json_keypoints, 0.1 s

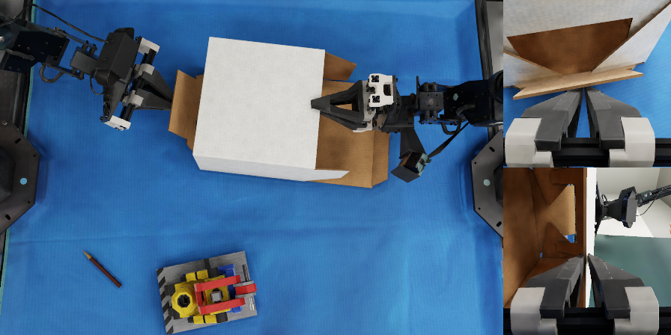R 112 -97 125, 0 100 -8, -2 8 100, 3. L 132 145 57, -25 -82 -51, -96 30 0, 0. Camera -129 24 789, 20 -2 -98, 1 -100 2
{"right": {"points": [112.3, -216.7, 134.9, 112.0, -98.1, 113.5, 111.6, -96.2, 136.0]}, "left": {"points": [162.4, 243.4, 117.7, 122.5, 147.5, 56.9, 141.6, 141.6, 57.0]}}

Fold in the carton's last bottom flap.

{"right": {"points": [117.4, -216.6, 132.7, 119.2, -98.2, 111.1, 118.8, -96.2, 131.0]}, "left": {"points": [161.8, 241.8, 119.2, 121.7, 145.6, 58.8, 140.8, 139.6, 59.0]}}
